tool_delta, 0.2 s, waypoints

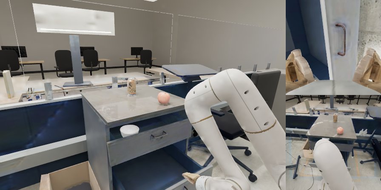R 238 684 649, -39 66 64, 29 75 -60, 117. Camera 350, 0 28 96, 100 -1 0

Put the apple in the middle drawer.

R498482494500499504501
